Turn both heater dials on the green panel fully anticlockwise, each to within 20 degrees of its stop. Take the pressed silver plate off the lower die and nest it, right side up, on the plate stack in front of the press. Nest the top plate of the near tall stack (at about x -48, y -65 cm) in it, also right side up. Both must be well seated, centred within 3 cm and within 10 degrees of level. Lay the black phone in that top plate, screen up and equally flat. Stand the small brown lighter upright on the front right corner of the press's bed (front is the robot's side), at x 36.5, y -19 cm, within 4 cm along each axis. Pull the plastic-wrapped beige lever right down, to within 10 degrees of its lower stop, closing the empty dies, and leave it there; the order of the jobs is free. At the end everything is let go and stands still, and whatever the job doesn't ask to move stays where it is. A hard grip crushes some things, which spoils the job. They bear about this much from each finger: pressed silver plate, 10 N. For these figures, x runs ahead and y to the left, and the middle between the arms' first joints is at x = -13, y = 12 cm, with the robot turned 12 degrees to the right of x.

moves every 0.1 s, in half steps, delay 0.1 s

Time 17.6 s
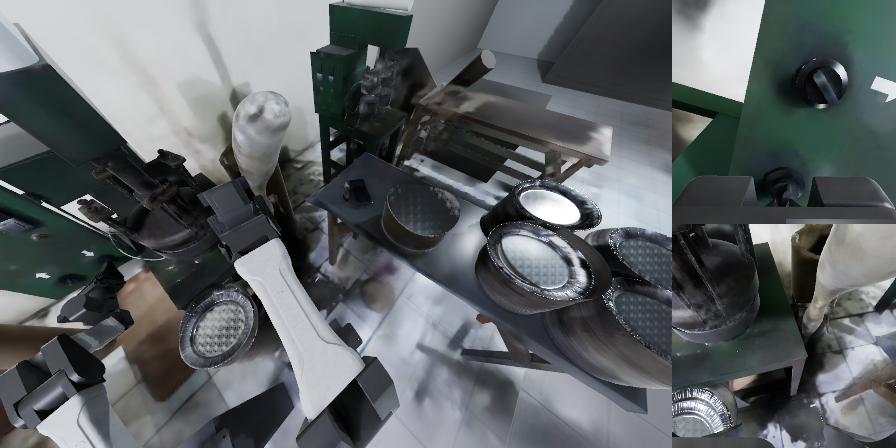C555 R440614314452565559578501562074 L287665310430501572481403483009

hold
hold
R493504507506494498500 L500500500501500497525
R487508513512490497500 L500500500501500497525
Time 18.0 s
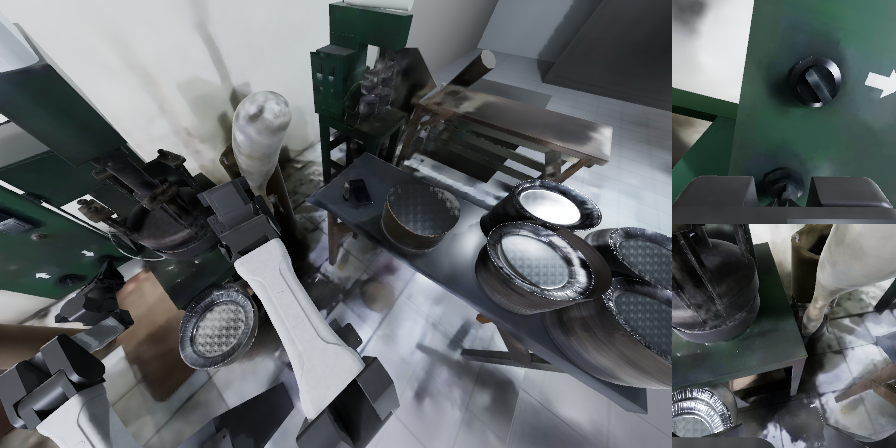C555 R440614314452564559578501562074 L287665310430501572481403483017

R477520524523480495491 L517500482501500497519
R474542526526474488491 L535500466
R472558523527468483492 L553494450498504497500
R466558521529464482500 L558462447498508501500
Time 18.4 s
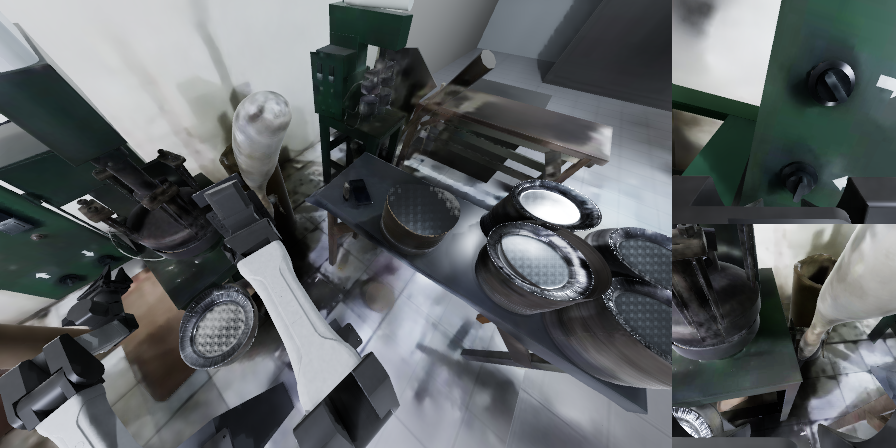C555 R435613322446552566573490568062 L293674305430507571477404486036

R463562521529462482491 L557408455499518513500
R461568520528460480500 L554378461497528518500
R460574518527460478490 L549374469495536522500
R461574520527460478500 L552384474491540523500
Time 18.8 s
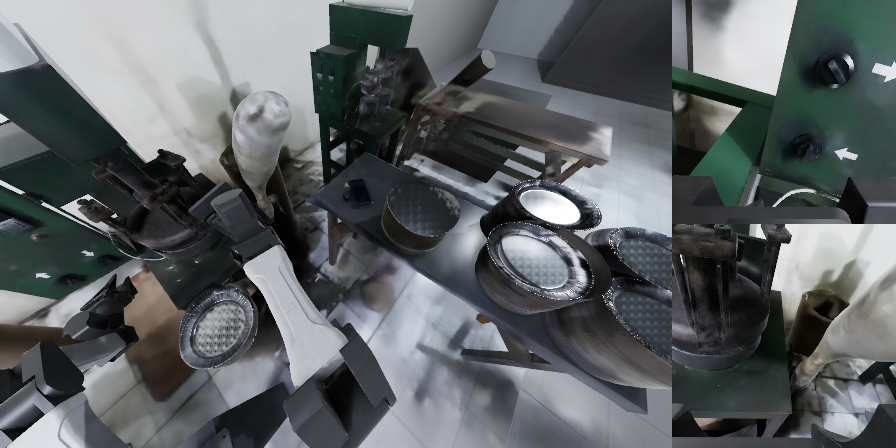C555 R429615328437540566560472574051 L301666299437508577476403491036

R461572520527460478490 L560406479487544520500
R462572522528460477500 L567416479486544519500
R462572522529460479491 L568418481487546520496
R464574522529462479500 L568416481488546522500
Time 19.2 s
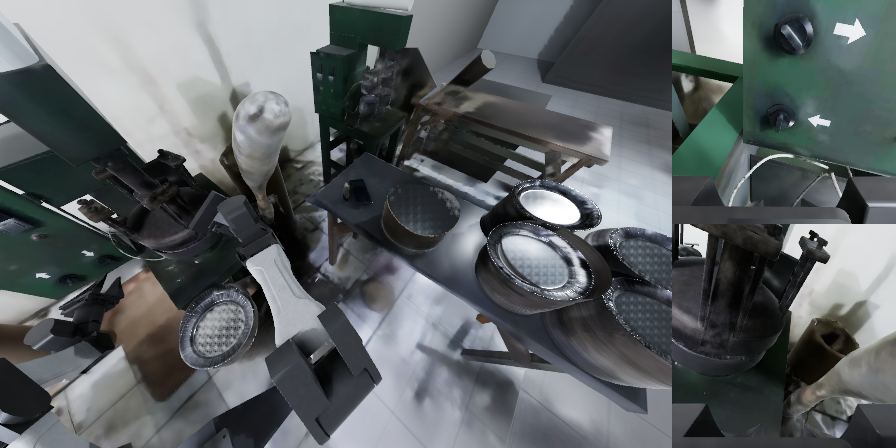C555 R420619334427530561544453576039 L308657296453513587478402503035

R467576523529462479490 L569414485489546524494
R469574522529462479500 L571416488489546524500
R469574522530462481490 L570420498489544524495
R469572522530462481500 L565422506490544525495
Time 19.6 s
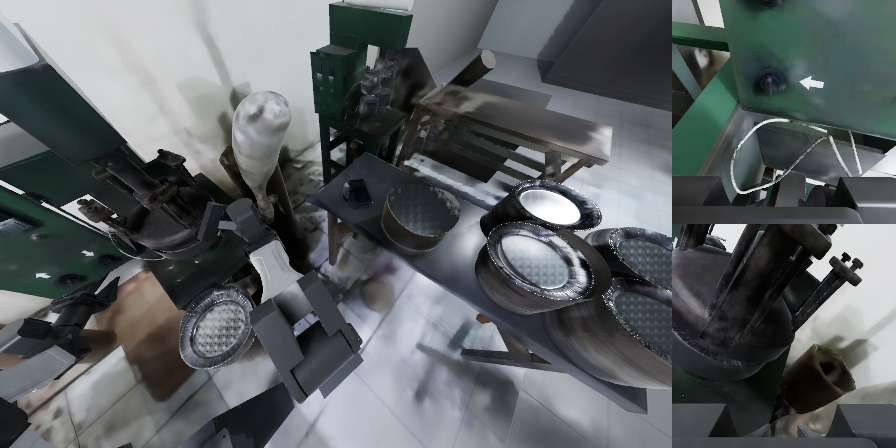C555 R414624340418522553529435571026 L317651295472522594482403517025

R466574521530462481491 L561420525493544530495
R466572521532462482500 L558416539497546533500
R463558523534462486491 L567418557500542533495
R460544527535462488500 L573424567503538531500
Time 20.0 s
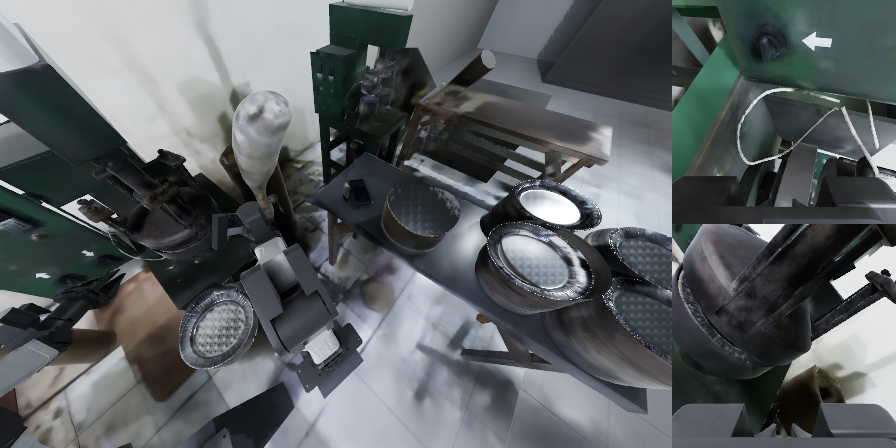C555 R408633344412520542512423562015 L324648300490529595489405528019

R470524519528470492500 L556438547504526526500
R469520522529470494500 L547450544506516520500
R466522524533468493500 L542462544507508515500
R458530531537464491496 L525466532505502511500
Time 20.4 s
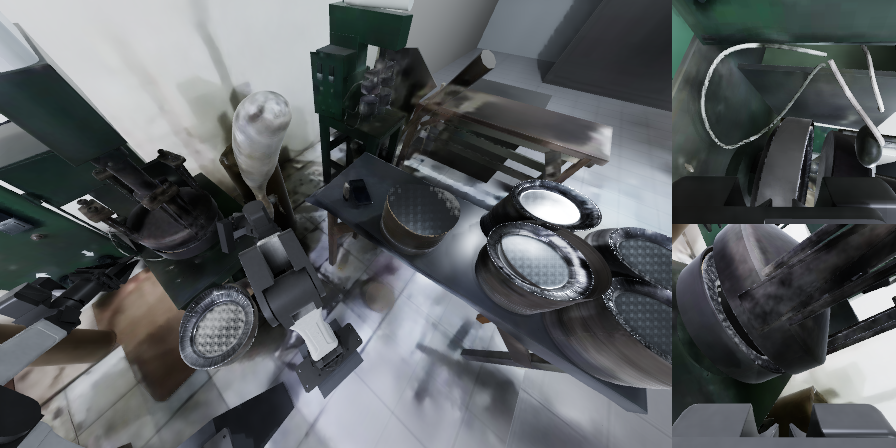C555 R403635349407517532501413550010 L333645309499529596499404529019

R459538528537462491500 L513468520506500510500
R455534526540462492500 L501468509505498508500
R454532524540462492500 L497470502505498508500
R456530521538462493496 L496470500504498507500
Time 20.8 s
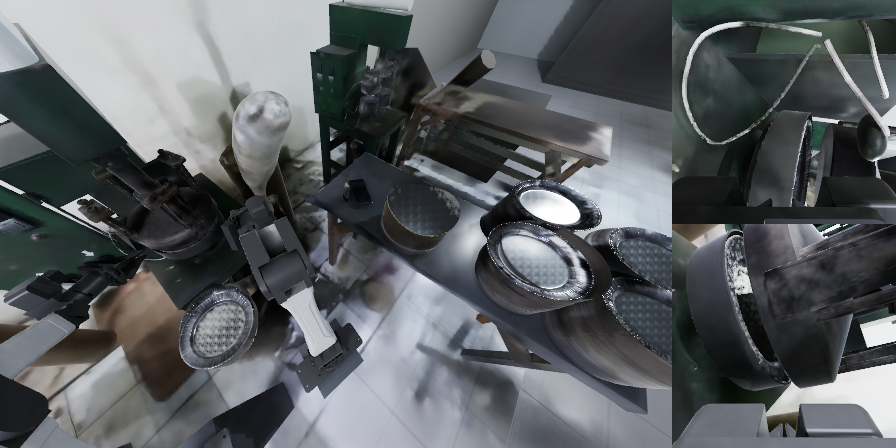C555 R395639354403516519491406532002 L336645312500528596501404528019

R462528515533466493500 L494470499504498507500
R470528512529472494500 L496470500504498507500
R483524506519480497500 L497472499504498507500
R486524504517484497500 L497472499504500507500
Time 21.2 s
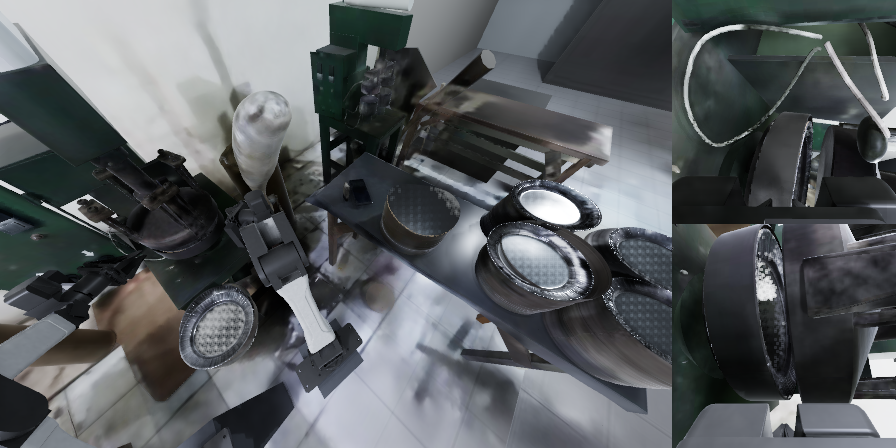C555 R389640357402516508485402514000 L335644312499528596501404528019

R487528506511484495500 L500474500
R486530509511486495500 L502484499
R488530507512486497500 L502494499
R488532507510488496500
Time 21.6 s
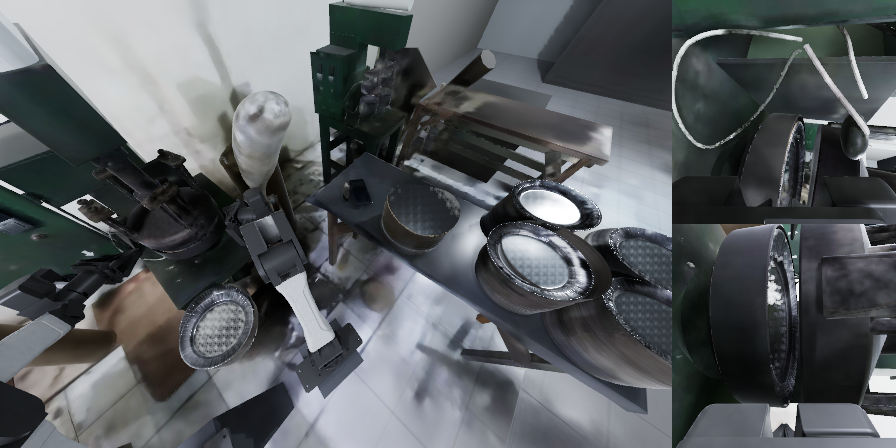C555 R387640358401517503483402506000 L335641312498527596503404527019

R488532507510488496500
R493530507507490496500
R498528504502492496500
R501526502
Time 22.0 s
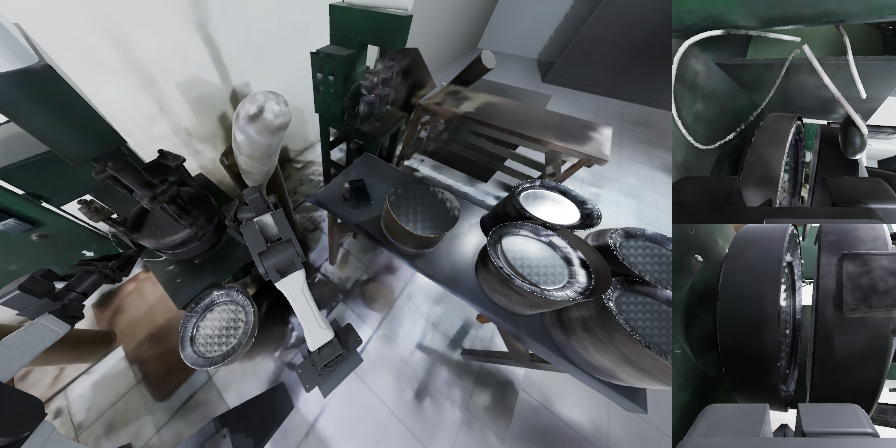C555 R385641358402518499482402500000 L335641312498527596504404527019

R501528502
R504530502
R504532502
R504528502
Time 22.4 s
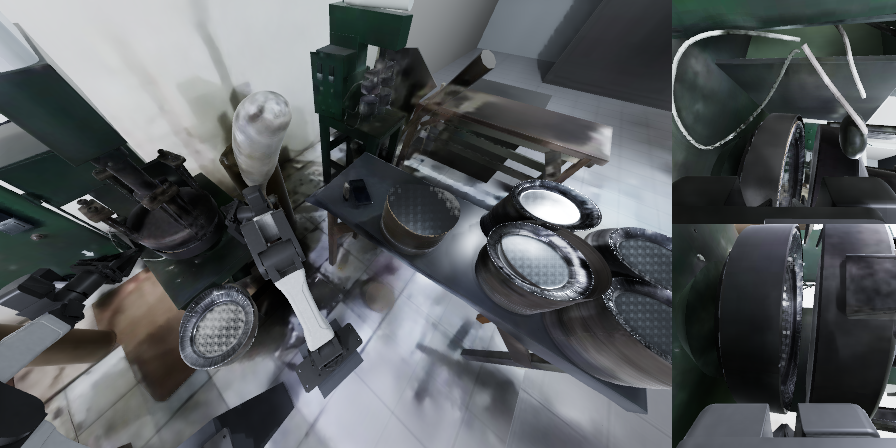C555 R384642358402518498482402499000 L335641312498527596504404527019

R504516502
R501504502
R500496500
R500496500
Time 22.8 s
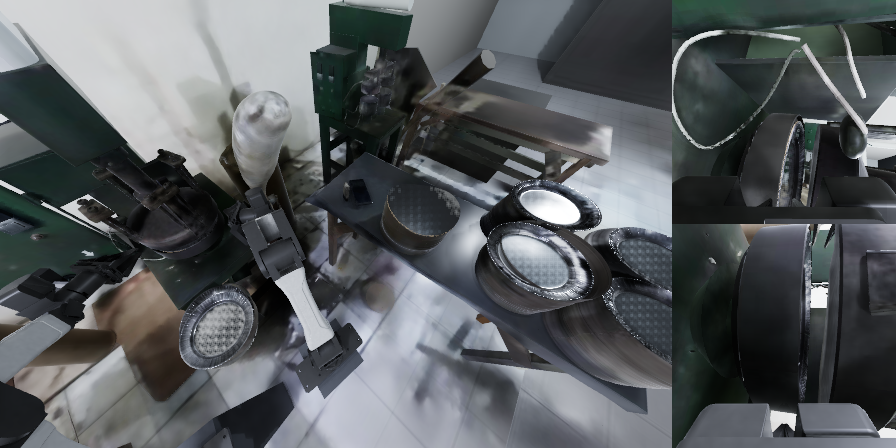C555 R385645359402519497481402501000 L335641312498527596504404527019

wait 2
R498492497
R496486493
R497486495
R497486495
R497484495
R497484495
R497484495
R497484495
R498484497
R499484498
R500484500
R500486500
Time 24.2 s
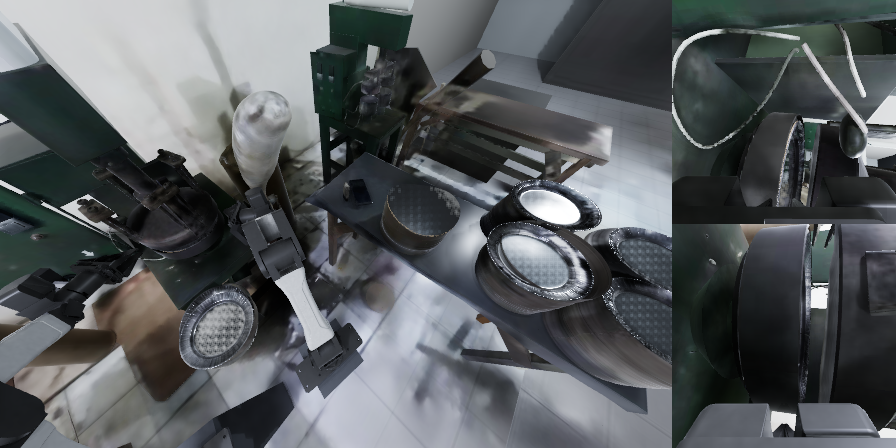C555 R385645358402520497480402501000 L335641312498527596504404527019

R501488502
R500494500
hold
R500504500
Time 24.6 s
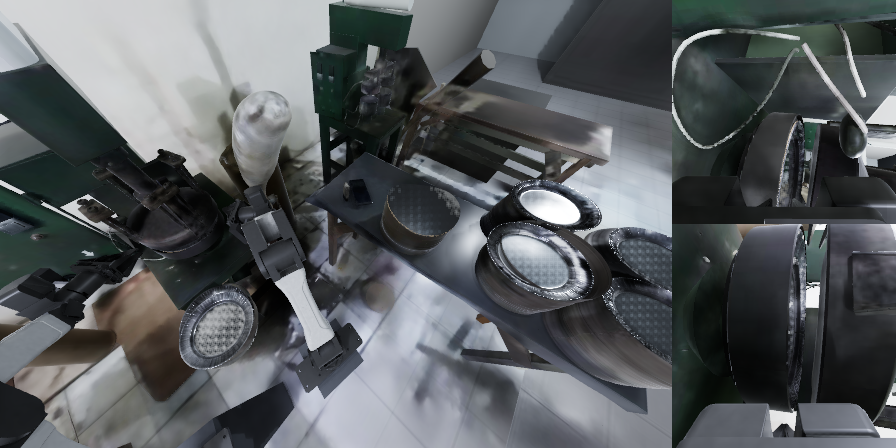C555 R385643359402519498481402500000 L335641312498527596504404527019

R502506499
R501504497
R501506497
R501506497
R501504497
R501504497
R501504497
R500504500
hold
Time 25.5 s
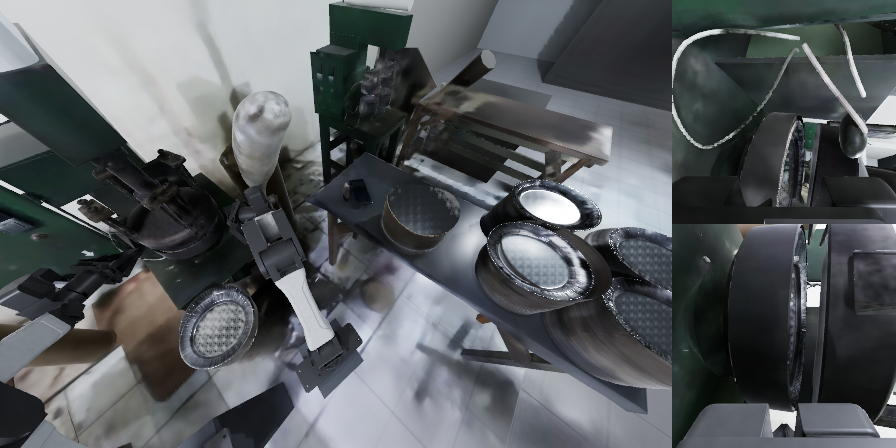C555 R385643359402519498481402501000 L335641312498527596504404527019

hold
R495502496500498500500
R492502491500496500500
R486502485
R481504481500494500500
R476508477500492500500
R476512477500492500500
R479512478500492500500
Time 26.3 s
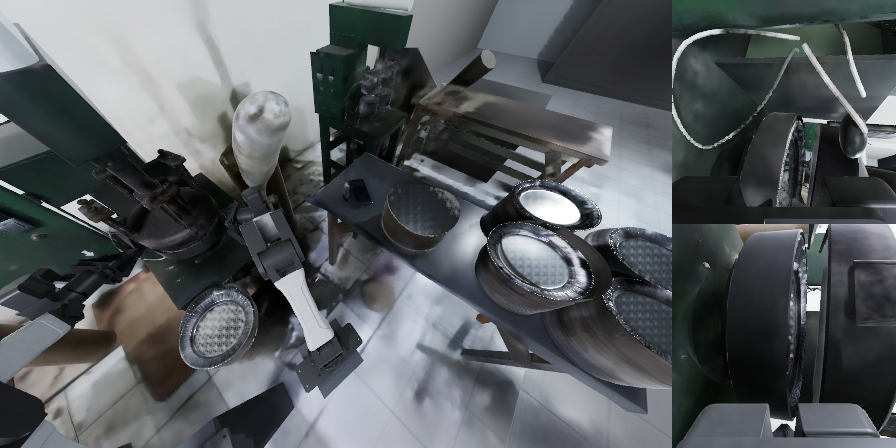C555 R383643356402519496481402500000 L335641312498527596504404527019

R479514478500494500500
R479514478500492500500
R478516476500492500500
R478514476500492500500
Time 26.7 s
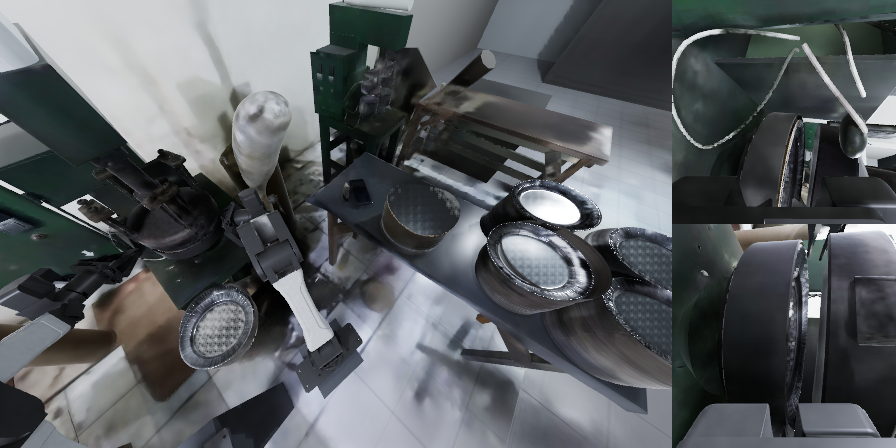C555 R381643354402519494481402500000 L335641312498527596504404527019

R477514474500492500500
R482514478500494500500
R486514485
R492514491
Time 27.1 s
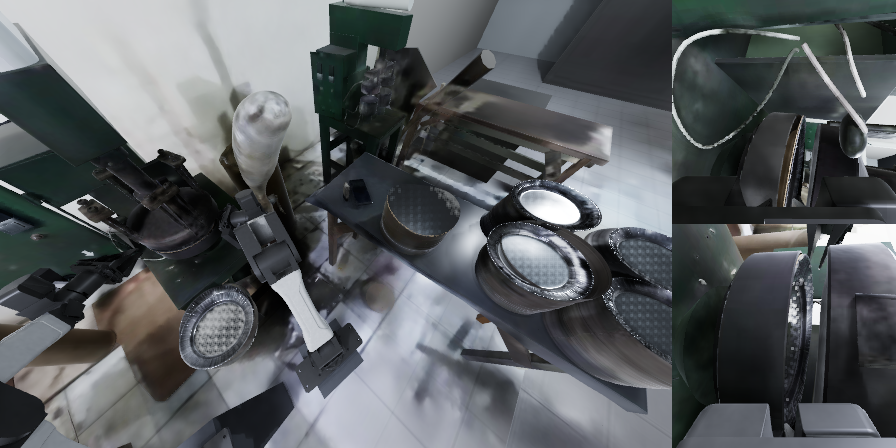C555 R379643352402519492481402499000 L335641312498527596504404527019

R494514494
R500510500
R506508506500500500500
R514506515500502500500
R523502526500504500500
R534492531500508500500
R547482541500510500500
R558478520500512496500
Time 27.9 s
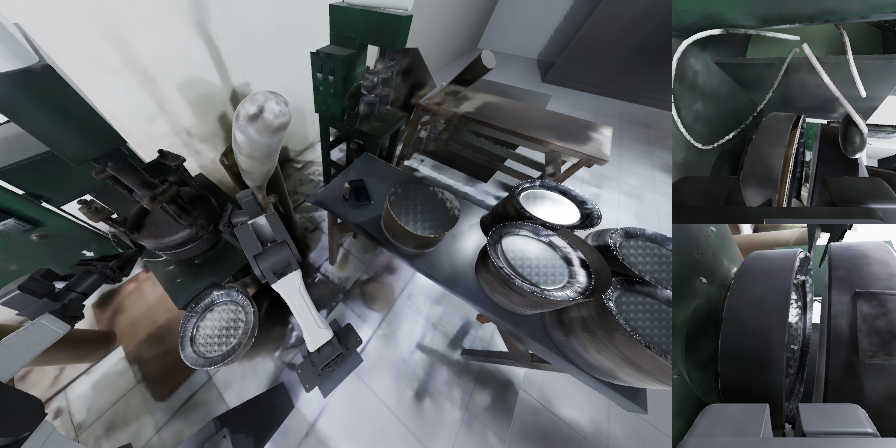C555 R381643354402519494481402500000 L335641312498527596504404527019

R558472499501510494500
R549468483506506494500
R530474491507504496500
R528484496507504496500
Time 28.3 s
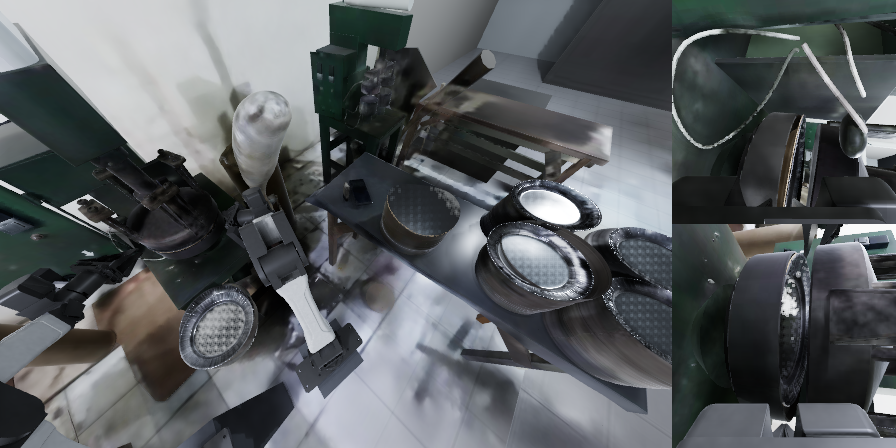C555 R388639352403522497477403503000 L335641312498527596504404527019

R529494498506506494500
R531496497504506495500
R529490501507506496500
R527488502505506497500
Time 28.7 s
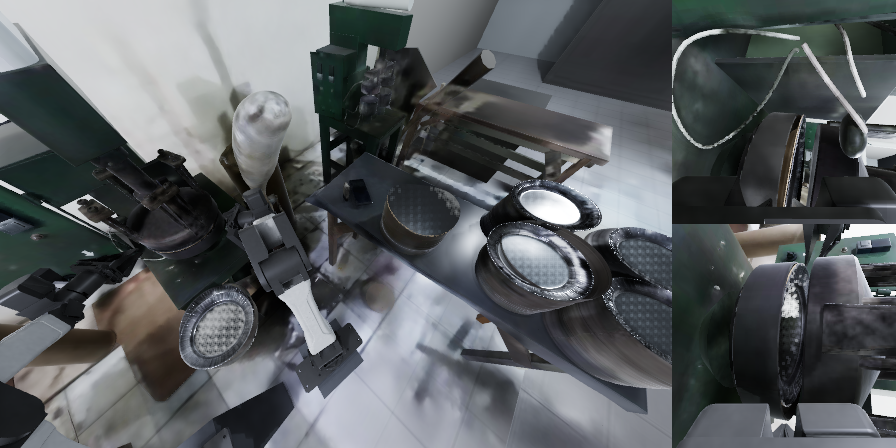C555 R391639349403525498475403503000 L335641312498527596504404527019

R525488503505504497500
R524490501505504497500
R524492501505504497500
R519494504505504497500
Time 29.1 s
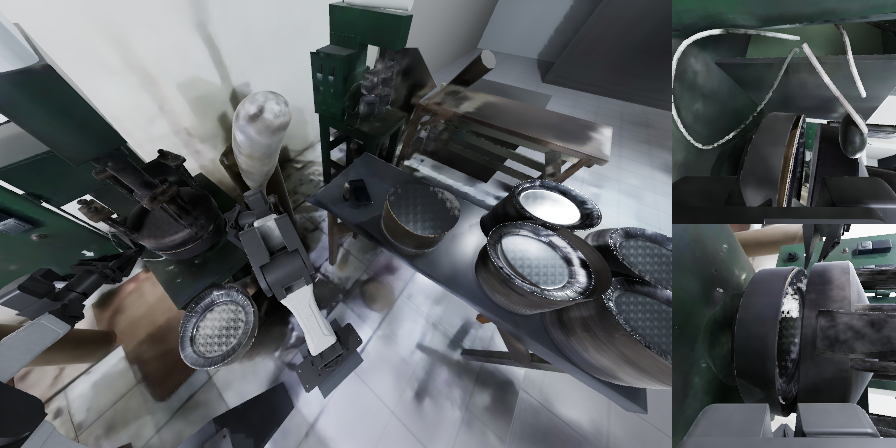C555 R393638348404527499473404503000 L335641312498527596504404527019

R515494509503504498500
R515496512
R514498510
R514498510
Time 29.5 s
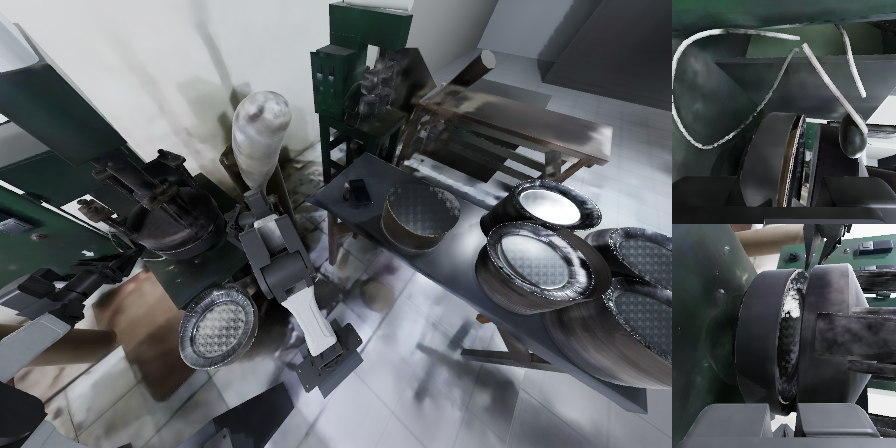C555 R393638347404527500473404503000 L335641312498527596504404527019

R514496510
R511496510
R506496506
hold
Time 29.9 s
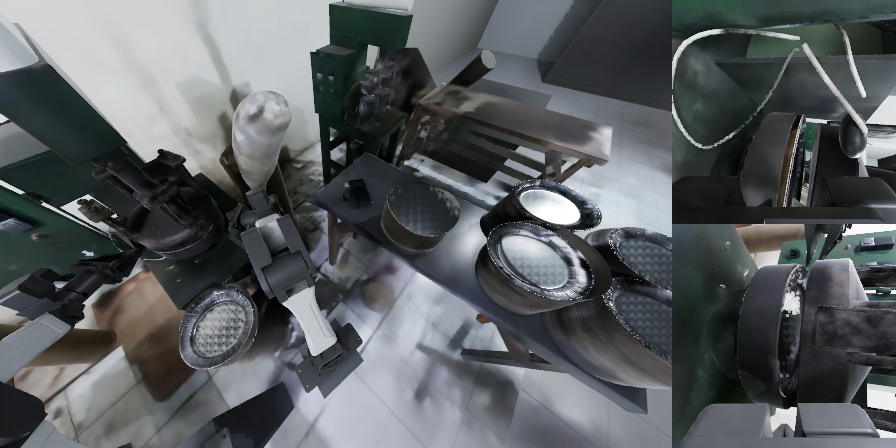C555 R395637349404527501473404502000 L335641312498527596504404527019

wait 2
L505502504
L509504506
L513504509500502500500
L517504513
L524504516500504500500
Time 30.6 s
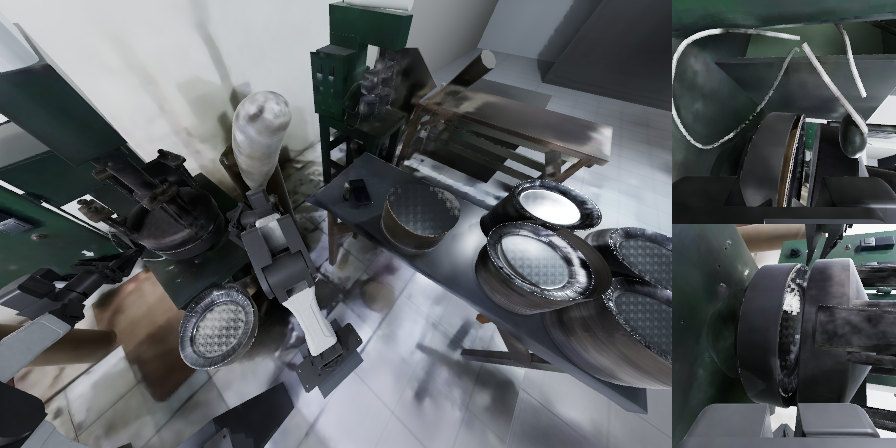C555 R395637349404527501473404502000 L336641312499527596504404527019

L528504518500506500500
L528504518
L524504516500504500500
L519504512
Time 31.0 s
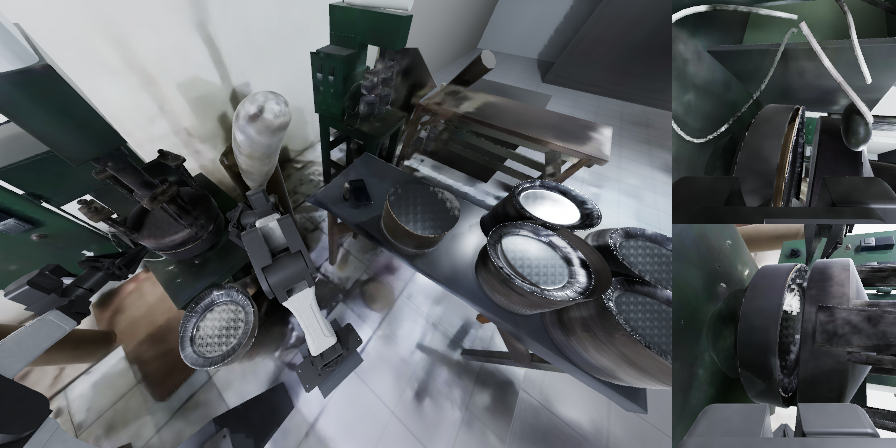C555 R395637349404527501473404502000 L340641315502527596505404526019

L516504511500504500500
L518504510
L515504509
L511504507
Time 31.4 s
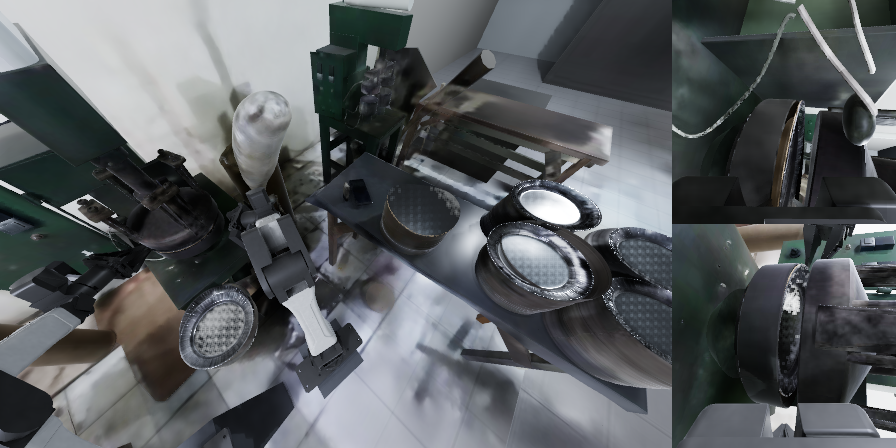C555 R395637349404527501473404502000 L342641316503527596505404526019

L508504505500500500495
L504504502500500500495
L504504502500500500495
L504504502500500500495
